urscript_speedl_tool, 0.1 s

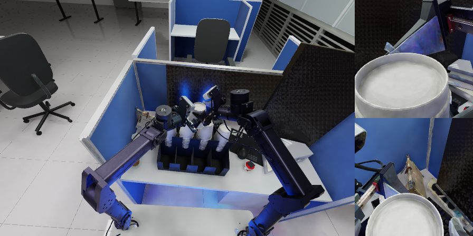R 116 442 466, -72 39 58, 63 0 78, 79. L 108 476 470, 87 3 49, 49 -1 -87, 72. Camera 869, 2 74 68, 100 -3 0

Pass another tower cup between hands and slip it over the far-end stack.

speedl(in_tool([-0.004, 0.004, -0.007, 0.01, -0.01, -0.02]), a=5) # right
rq_move(88) # right
speedl(in_tool([0.000, 0.000, 0.000, 0.00, 0.00, 0.00]), a=5) # left
rq_move(65) # left
